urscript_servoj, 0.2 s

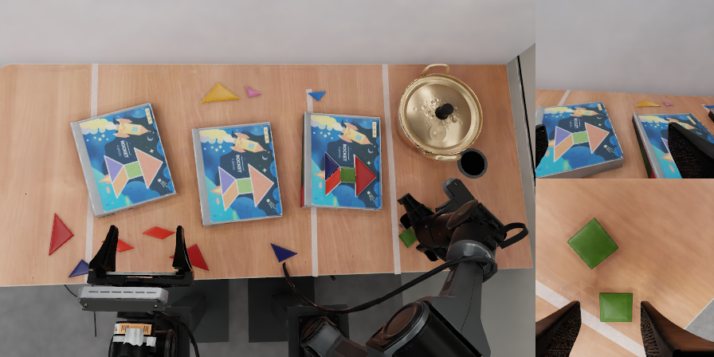R joints -46 97 -51 1 50 8, 198 -343 27, 0 1 -100, -81 -59 -1, 47. L joints -2 0 -2 -4 18 -1, 184 150 157, 98 -2 -20, 0 -100 9, 100. Camera 146 5 853, 19 -7 -98, 1 -100 7
servoj([-0.8091, 1.6983, -0.8828, 0.0098, 0.8670, 0.1427]) # right
rq_move(134) # right
servoj([-0.0339, -0.0055, -0.0299, -0.0720, 0.3137, -0.0231]) # left
rq_move(0) # left

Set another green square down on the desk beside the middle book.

servoj([-0.8071, 1.6991, -0.8710, -0.0028, 0.8653, 0.1473]) # right
rq_move(132) # right
